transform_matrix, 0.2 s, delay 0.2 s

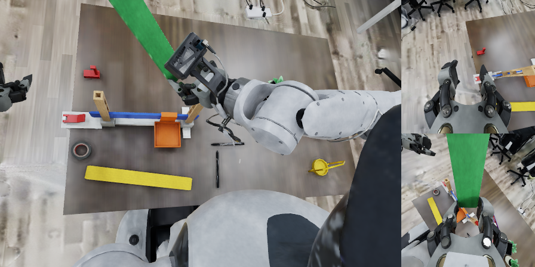R 386 124 428, 57 59 -57, 79 -59 19, 44. L 434 490 270, 82 -16 -56, -19 -98 0, 47. Camera 141 208 875, 24 -26 -94, -6 -96 26
right matrix: 0.224 0.789 0.573 0.386 0.556 -0.586 0.590 0.124 0.801 0.187 -0.570 0.428; gripper: 0.044
left matrix: 0.548 -0.187 0.816 0.434 -0.102 -0.982 -0.156 0.490 0.830 0.002 -0.557 0.270; gripper: 0.047

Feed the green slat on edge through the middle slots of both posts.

right matrix: 0.229 0.694 0.683 0.421 0.500 -0.686 0.529 0.087 0.835 0.220 -0.504 0.432; gripper: 0.000
left matrix: 0.549 -0.185 0.815 0.434 -0.102 -0.983 -0.155 0.490 0.830 0.002 -0.558 0.270
